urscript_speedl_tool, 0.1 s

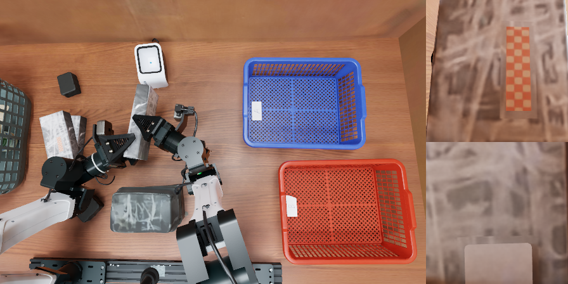R -211 555 126, -86 2 51, 0 100 -4, 77. L -221 557 76, 88 2 47, 0 -100 4, 96. Camera 699, -4 99 13, 100 4 0

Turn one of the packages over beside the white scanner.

speedl(in_tool([0.002, -0.004, -0.006, -0.08, -0.03, -0.11]), a=5) # right
rq_move(160) # right
speedl(in_tool([-0.006, -0.019, -0.127, 0.04, 0.00, -0.01]), a=5) # left
rq_move(0) # left
